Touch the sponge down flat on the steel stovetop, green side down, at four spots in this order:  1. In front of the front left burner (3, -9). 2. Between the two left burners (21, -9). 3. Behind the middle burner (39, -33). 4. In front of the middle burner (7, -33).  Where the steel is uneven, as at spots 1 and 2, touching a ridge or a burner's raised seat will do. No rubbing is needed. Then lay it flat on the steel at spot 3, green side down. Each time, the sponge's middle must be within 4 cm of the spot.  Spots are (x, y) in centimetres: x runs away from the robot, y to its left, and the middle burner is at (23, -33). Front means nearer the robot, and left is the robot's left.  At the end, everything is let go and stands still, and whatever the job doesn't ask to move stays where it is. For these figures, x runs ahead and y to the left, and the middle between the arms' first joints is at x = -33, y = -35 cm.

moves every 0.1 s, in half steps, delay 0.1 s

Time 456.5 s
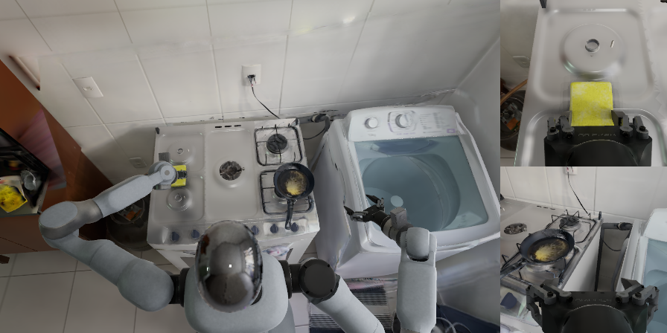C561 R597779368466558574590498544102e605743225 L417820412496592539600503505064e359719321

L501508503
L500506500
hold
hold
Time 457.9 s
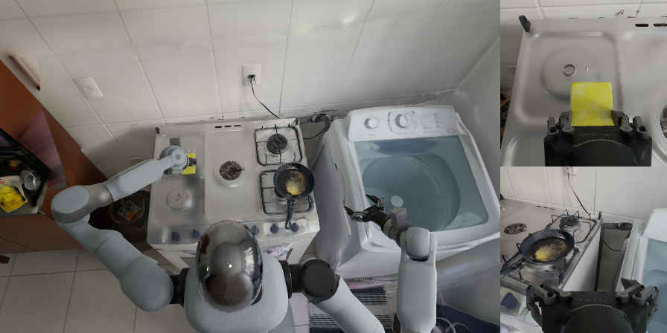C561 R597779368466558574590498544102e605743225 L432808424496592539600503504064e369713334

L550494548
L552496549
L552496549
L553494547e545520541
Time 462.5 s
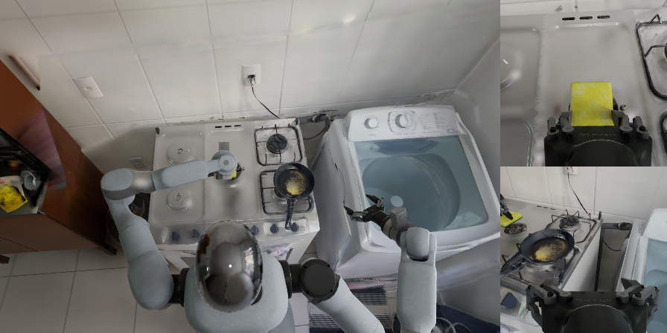C561 R597779368466558574590498544102e605743225 L477808413497591540600503500064e391726354

L508496426
L508496426498504499490
L508498426e488480492
L506504430500504500490e492478494
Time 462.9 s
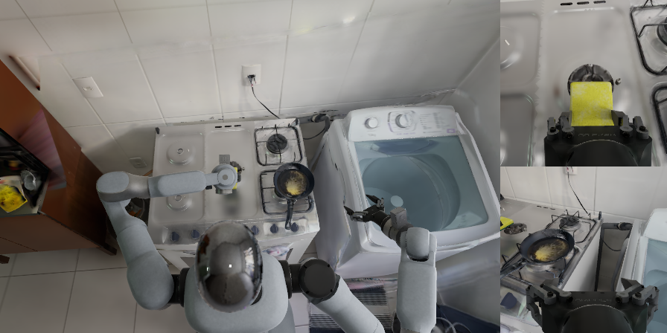C561 R597779368466558574590498544102e605743225 L478808399498592539600503498064e389726353

L506508430
L505518431
L504524440500504500490
L502520461e503480502
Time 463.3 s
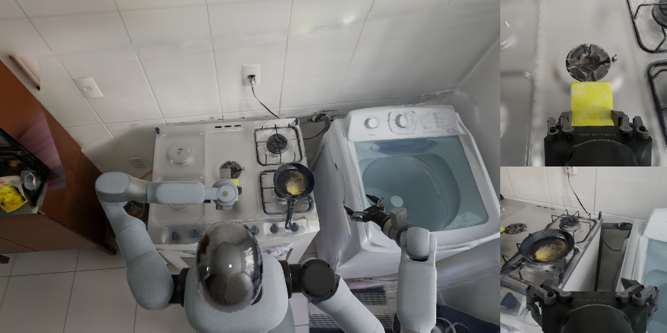C561 R597779368466558574590498544102e605743225 L479812385499592539600503496064e389724353

L501520477e508474503
L503522485
L502526482
L503520485
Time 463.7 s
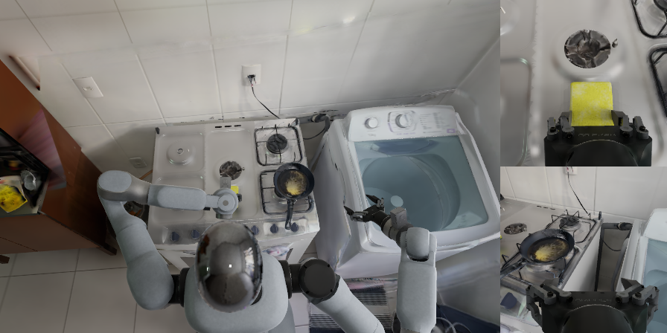C561 R597779368466558574590498544102e605743225 L479817382499592540600503496064e390722354

L502512489e509480504
L503510495e511472505
L501508498
L501512498
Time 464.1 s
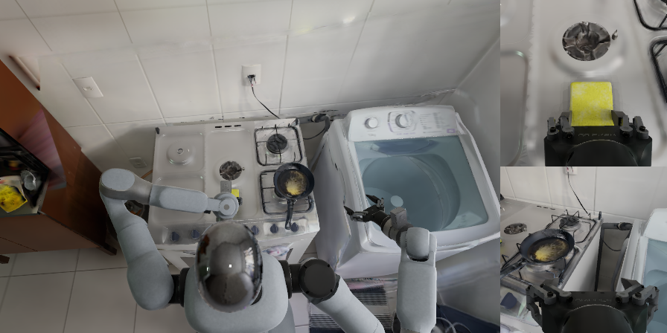C561 R597779368466558574590498544102e605743225 L479820380499592539600503496064e392722354

L502512501
L502512501
L501506503e508482503
Le508480503
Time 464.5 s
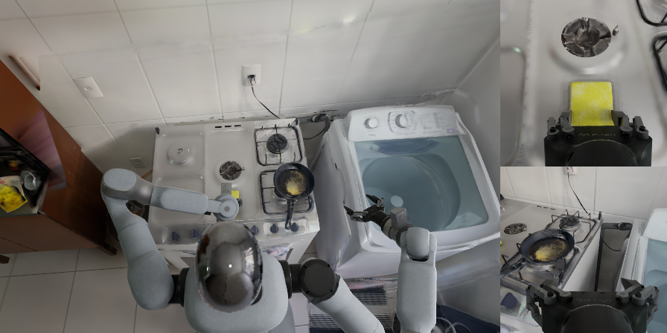C561 R597779368466558574590498544102e605743225 L479822380499592540600503495064e392721355

hold
hold
hold
L499476504
L499454509
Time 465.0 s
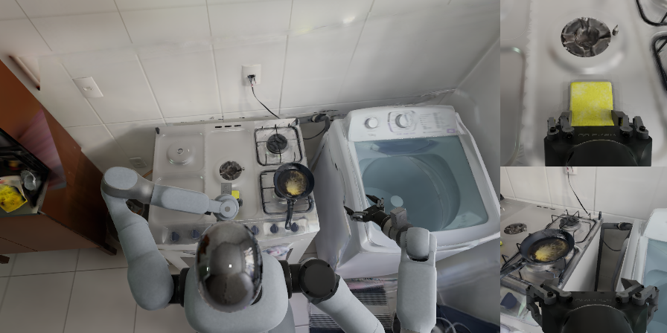C561 R597779368466558574590498544102e605743225 L479820380499592539600503496064e392718355

L500440529
L498440539503498499490
L495452559
L496464567
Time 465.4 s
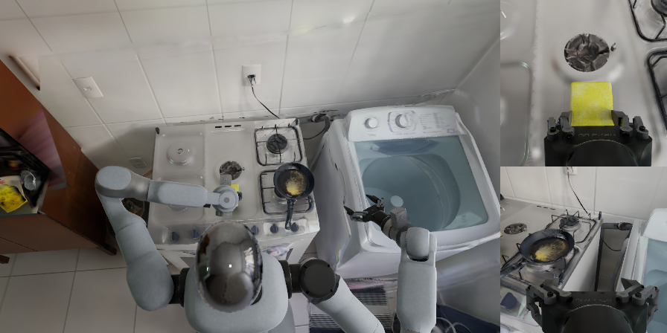C561 R597779368466558574590498544102e605743225 L479810388499592540600503496064e391715353

L493476572501496498490
L494480575e497512501
L494488575e501520503
L494494575500496500490
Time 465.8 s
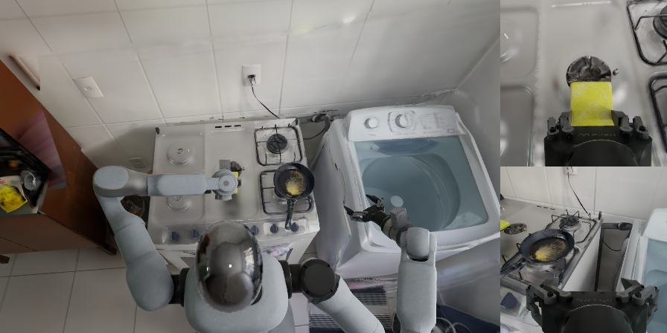C561 R597779368466558574590498544102e605743225 L478808400499592540600503497064e391715353

L495496576500494500490
L496494574
L495496573e509524508
L494496575503496499490e511530509
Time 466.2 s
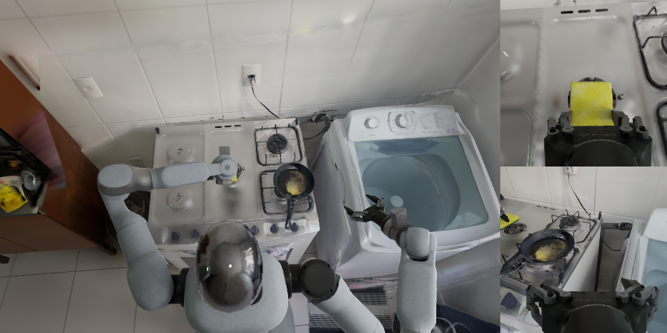C561 R597779368466558574590498544102e605743225 L477808417497592540600503499064e394717355

L494496575
L496494574
L494494578501496498490
L494496575e524526514
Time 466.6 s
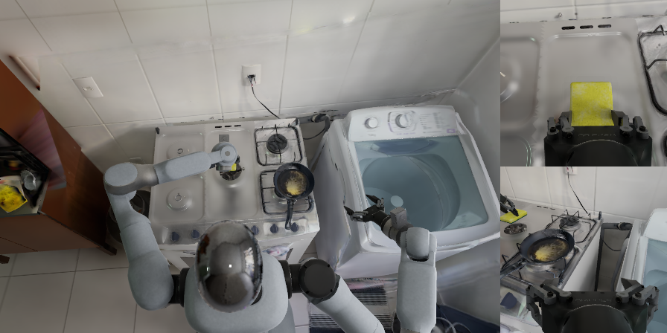C561 R597779368466558574590498544102e605743225 L476808429497592540600503500064e397721357

L494496575e526532515
L495498573500496500490
L494500575
L492504577503496499490
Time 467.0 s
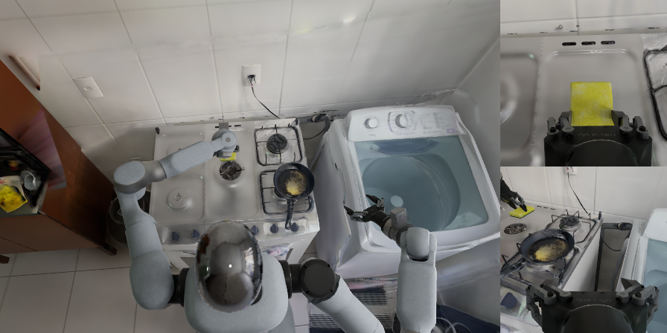C561 R597779368466558574590498544102e605743225 L475808445497592540600503502064e404726360

L489518572500494500490
L492524559e537528513
L492516541e523522508
L495518526
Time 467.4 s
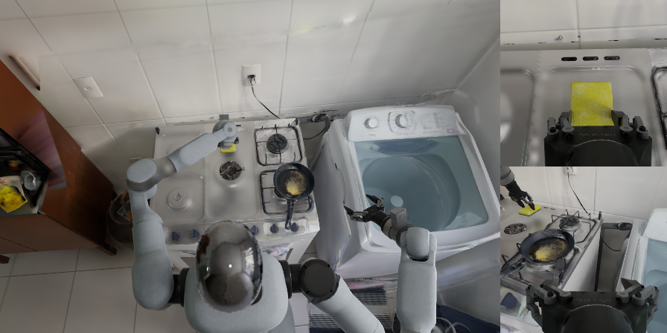C561 R597779368466558574590498544102e605743225 L474813455496592539600503504064e410729363

L499520523
L499526516
L497520515
L499510512
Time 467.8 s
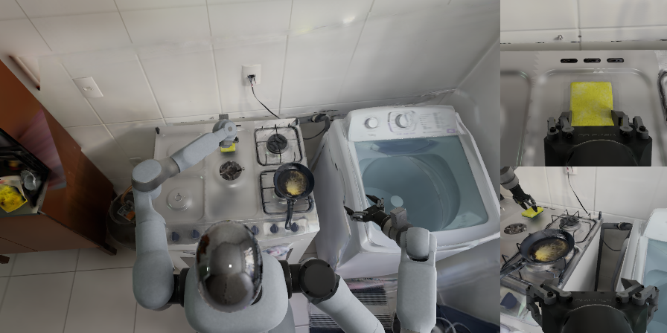C561 R597779368466558574590498544102e605743225 L474818458496592539600503504064e413732363

L500510507
L502510504
L501512503e506490502
L502510504e506488502
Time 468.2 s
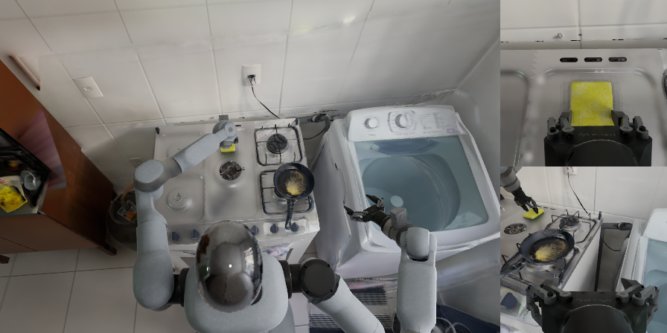C561 R597779368466558574590498544102e605743225 L474821458496592539600503504064e414732363

L501506506
L501504503
hold
hold
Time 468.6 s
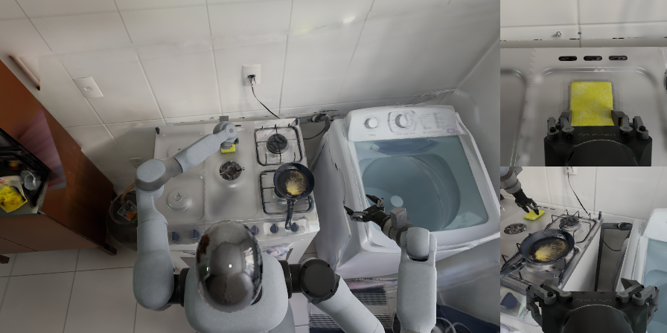C561 R597779368466558574590498544102e605743225 L474822459496592539600503504064e415732364

hold
hold
L502498501502500501535
L502498501502500501535
L503498499500500500527
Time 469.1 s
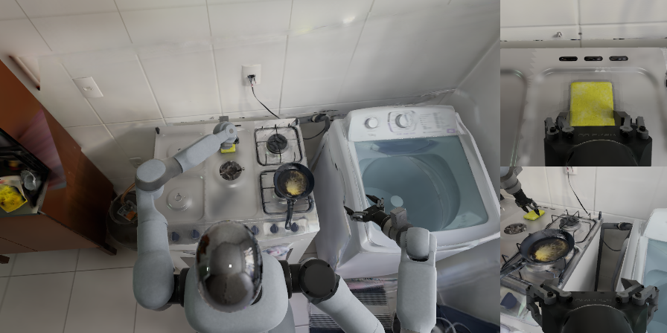C561 R597779368466558574590498544102e605743225 L474822459495592540600503504089e415732364

L502498501500500500509
hold
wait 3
L501476488
L501454477
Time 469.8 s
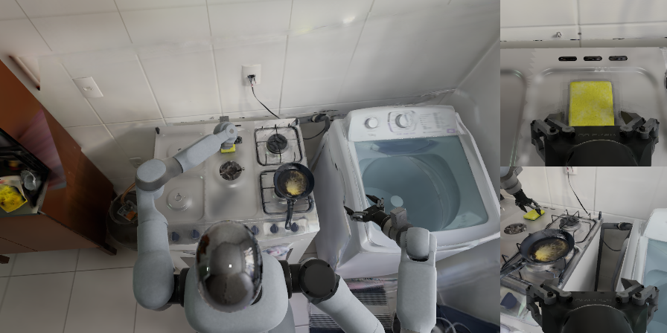C561 R597779368466558574590498544102e605743225 L473819458495592539600504505097e413729363

L506424466
L508412455
L511424462
L509444468e473490490
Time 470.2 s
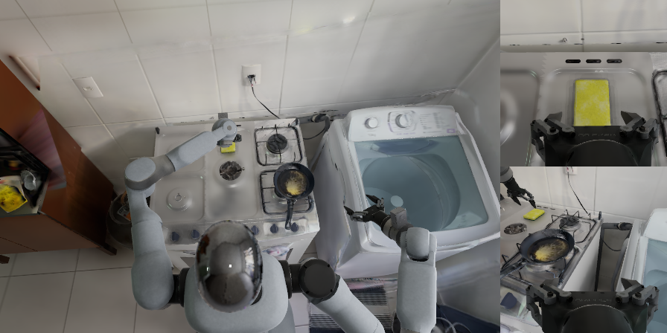C561 R597779368466558574590498544102e605743225 L474803451495592540600503505097e408724362

L503476481e483504493
L504494493
L499504497
hold
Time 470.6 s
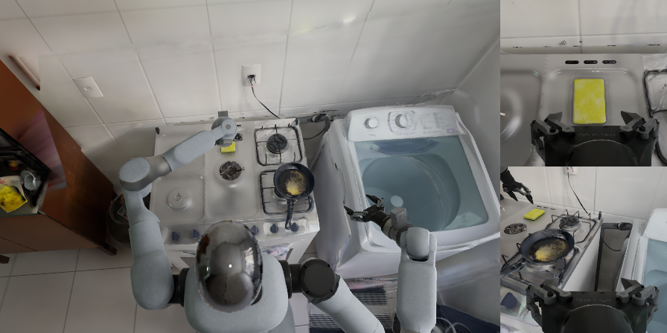C561 R597779368466558574590498544102e605743225 L475801449496592540600503504097e406723361

hold
hold
hold
hold
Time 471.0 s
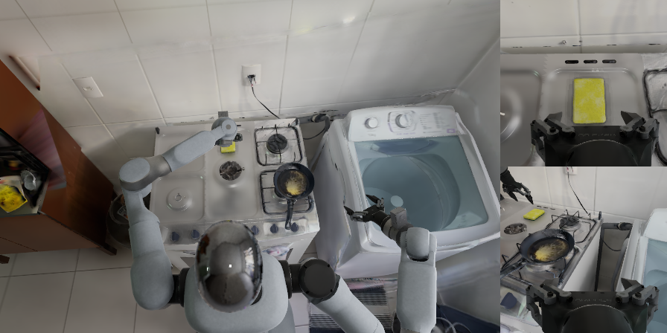C561 R597779368466558574590498544102e605743225 L475801449495592540600503504097e406723361

hold
hold
hold
hold
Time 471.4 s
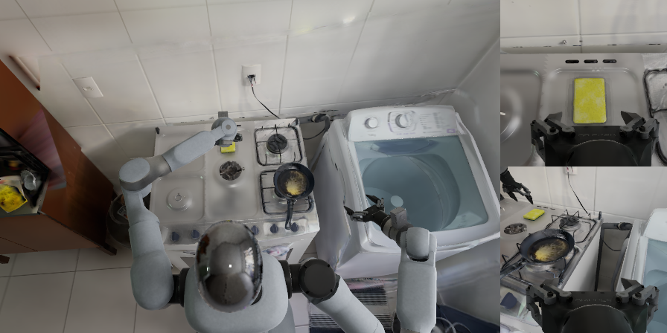C561 R597779368466558574590498544102e605743225 L475802449495592540600503504097e406723361

hold
hold
hold
hold
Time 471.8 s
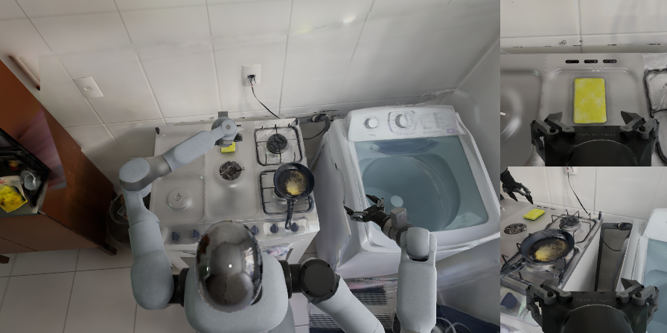C561 R597779368466558574590498544102e605743225 L475802449495592540600503504097e406723361

done
